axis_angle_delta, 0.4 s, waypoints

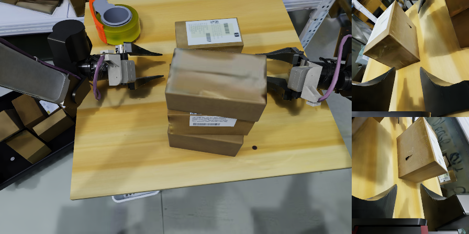R 421 -194 51, 22 97 -13, 63 -4 77, 46. L 426 45 51, 13 -99 -10, -79 -4 -61, 47. Camera 53 -16 528, 44 3 -90, 2 -100 -3

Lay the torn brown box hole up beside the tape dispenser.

right position: 5.6 1.8 -0.1; rotation: -0.14 -0.96 0.23 19.2
left position: 4.5 -0.8 0.5; rotation: 0.16 -0.97 0.19 24.3; gripper: 4.6
